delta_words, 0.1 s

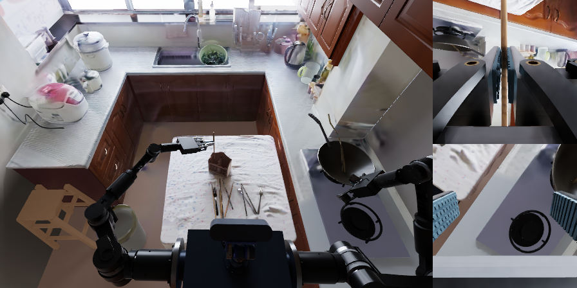R 563 861 422, 1 95 32, 78 -20 59, 84. L -25 1011 803, 83 37 41, -46 5 88, 5. Camera 1338, 0 79 62, 100 0 0

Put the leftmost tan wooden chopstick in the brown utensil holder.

L right 2 down 1 away 14 tipnear 1 ccw 1 tipright 2 close 5
